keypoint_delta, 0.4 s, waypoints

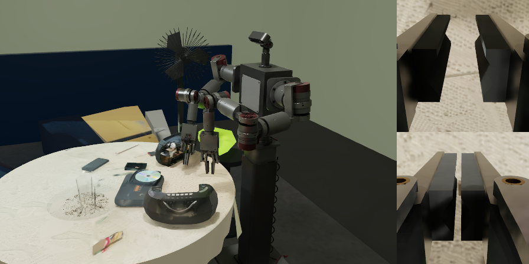R -63 794 1713, -12 94 -31, -95 -2 32, 3. L 57 761 1547, 4 99 10, 96 -1 -27, 15. Camera 870, 0 34 94, 100 0 0

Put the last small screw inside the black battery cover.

R376448526470489482481489485 L500500500504500499495500501
